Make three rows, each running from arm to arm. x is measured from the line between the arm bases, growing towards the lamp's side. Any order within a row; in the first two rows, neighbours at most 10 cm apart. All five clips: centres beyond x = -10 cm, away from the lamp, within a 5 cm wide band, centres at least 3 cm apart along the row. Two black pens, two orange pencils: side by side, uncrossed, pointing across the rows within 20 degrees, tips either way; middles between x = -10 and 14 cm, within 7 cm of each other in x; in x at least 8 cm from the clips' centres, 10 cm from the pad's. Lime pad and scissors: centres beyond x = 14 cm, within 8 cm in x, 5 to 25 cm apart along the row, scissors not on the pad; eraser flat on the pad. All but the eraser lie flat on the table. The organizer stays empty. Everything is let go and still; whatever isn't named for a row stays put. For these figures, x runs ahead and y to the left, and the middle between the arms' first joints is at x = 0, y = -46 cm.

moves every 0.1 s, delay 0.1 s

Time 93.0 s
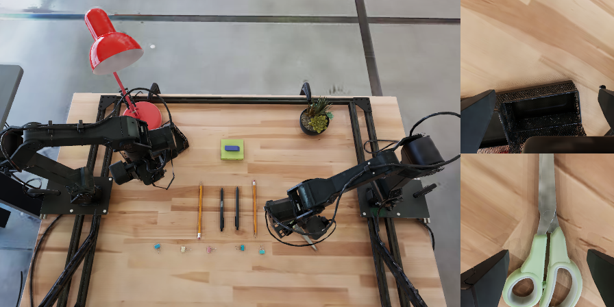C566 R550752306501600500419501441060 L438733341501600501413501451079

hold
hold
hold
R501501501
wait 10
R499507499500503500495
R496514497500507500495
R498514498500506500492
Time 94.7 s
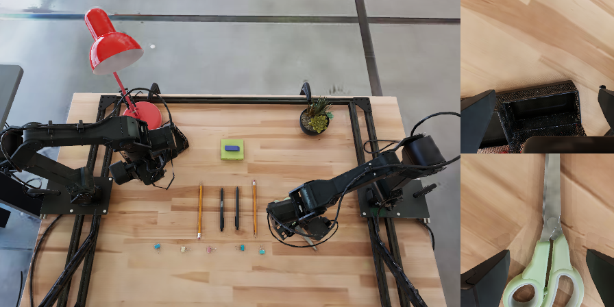C566 R550754305500600500419500441058 L438733341500600501413501451079

R499509499500502500492
R500505500500500499492
R500502500500500499492
R501501500500500500492
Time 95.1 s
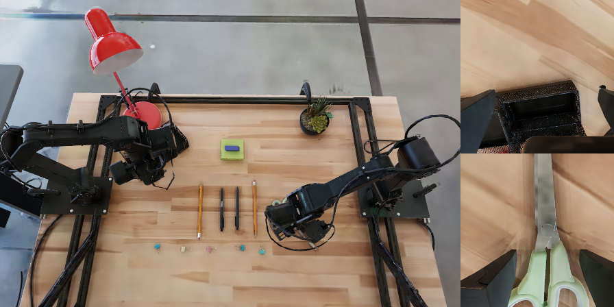C566 R549757305500600500417500444047 L438733341500600501413501451079

R501501500501500500492
R500500500500500500492
R500500500500500500492
R500497501500500500492
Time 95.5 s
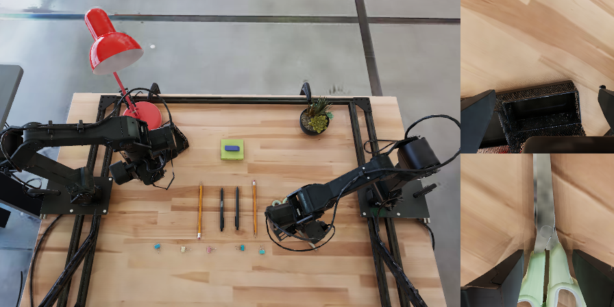C566 R549757304500600500417500444036 L438733341500600501413501451079

R500495500500500500492
R499484504500501500492
R498475507500502500495
R494474521501505500495
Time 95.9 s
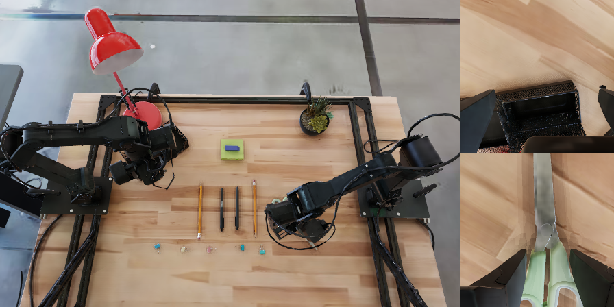C566 R549753305500600500416500445033 L438733341500600501413501451079

R490478531501508500506
R486487542500510500500
R486495546500511500500
R486500550500512500500
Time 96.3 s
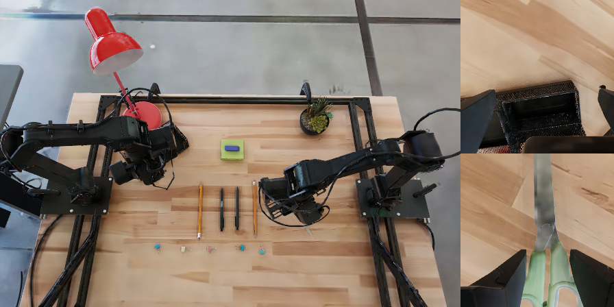C566 R545745318500600500411500455033 L438733341500600501413501451079

R484500550500512500500
R484500550500513500500
R485501550500513499500
R484501550500513500500
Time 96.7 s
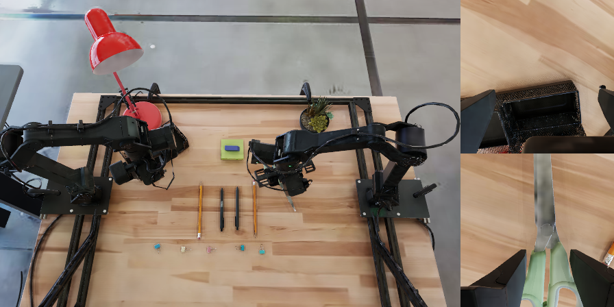C566 R539745338500600500404500472033 L438733341500600501413501451079

R484501550500512500500
R484500550500512500500
R485501550501512500500
R487505543500511499500
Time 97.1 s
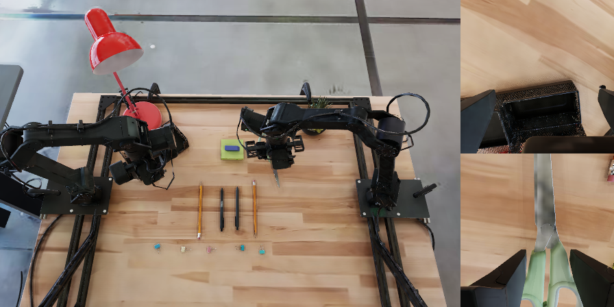C566 R533746358500600500401500489033 L438733341500600501413501451079

R489509538500510500500
R492515524500506500500
R496520514500503500500
R498520505
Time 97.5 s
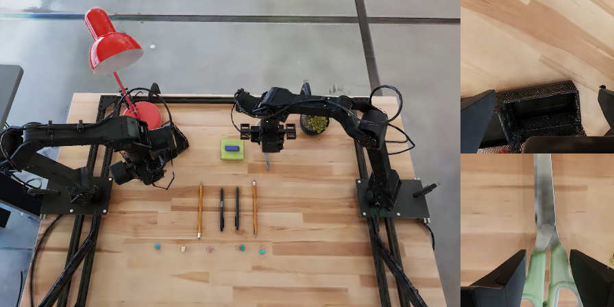C566 R529750371500600500400500500033 L438733341500600501413501451079

R500518502
R501512500
R501507500
R500503499
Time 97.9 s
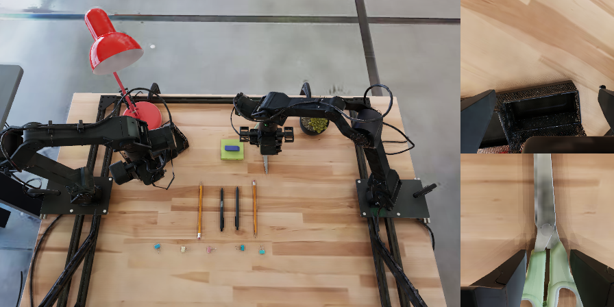C566 R529756372500600500400500501033 L438733341500600501413501451079

hold
hold
hold
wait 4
R500500500500500500525
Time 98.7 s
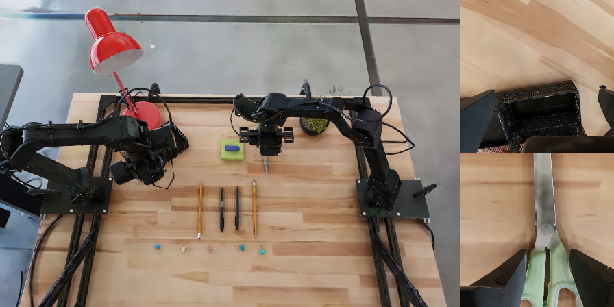C566 R529757372500600500400500501033 L438733341500600501413501451079

R500500501500501500525
R500500500500500500517
hold
hold
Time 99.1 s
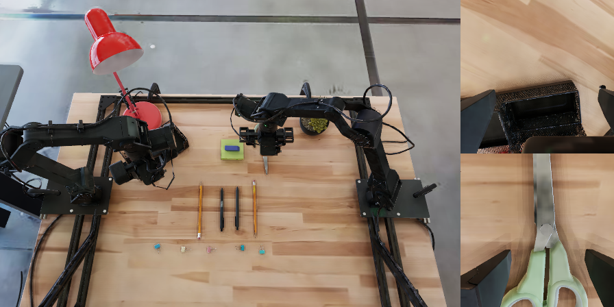C566 R529757372500600500400500501057 L438733341500600501413501451079

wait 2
R501499500
R500497501
R499490500
R500483500
R500473500
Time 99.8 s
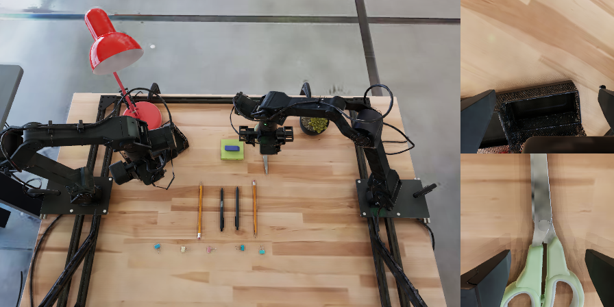C566 R529754372500600500400500501057 L438733341500600501413501451079

R501467500
R505463497500503500500
R511464494500505499500
R523470488500512500500
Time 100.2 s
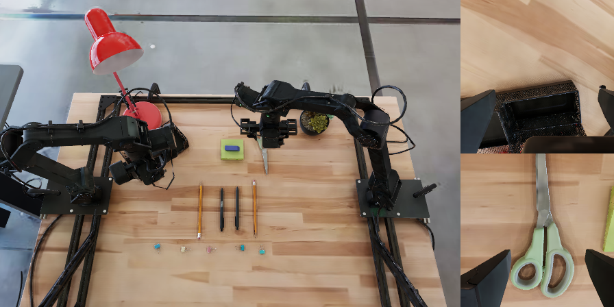C566 R530741371501600500400501503057 L438733341500600501413501451079

R532477484500516500500
R540487479499519500500
R544493477499521500500
R547499477499522499500
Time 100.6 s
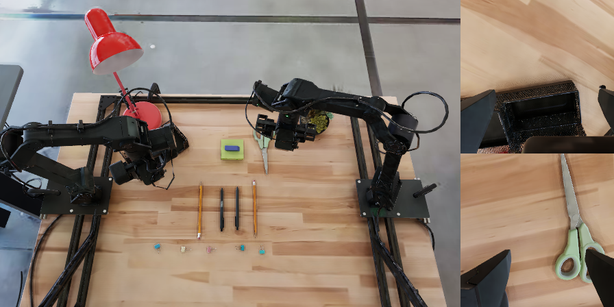C566 R543733364501600499403501525057 L438733341501600501413501451079

R545501477500523500500
R545502477500522500500
R542501478500521501500
R536501482499517500500
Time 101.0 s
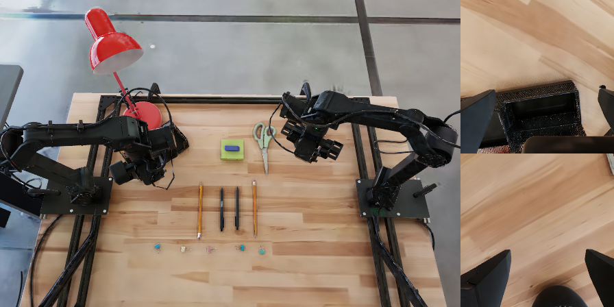C566 R561732354501600500416501554057 L438733341501600501413501451079

R529501485500514500500
R517501491500508500500
R509501495500504500500
R502500498
